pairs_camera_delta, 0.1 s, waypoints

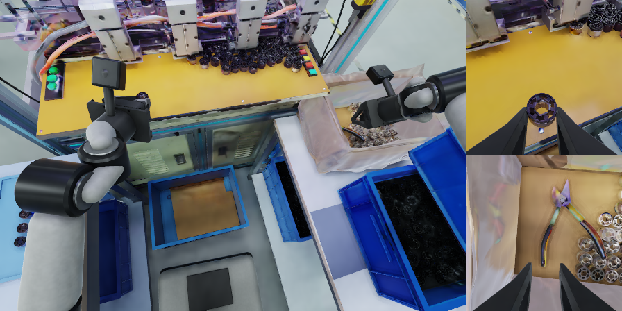R 349 -102 593, -17 5 98, 96 -21 18, 24. L -194 -111 449, 8 -61 79, 99 16 3, 25. Camera 652, 9 -39 -92

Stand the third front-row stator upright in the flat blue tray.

R: position x=+5 y=+1 z=-6 rotation rx=-0.8 ry=+0.6 rz=-0.1 grip=+1 | L: position x=-21 y=+26 z=-1 rotation rx=-1.2 ry=+1.5 rz=+2.9 grip=-5
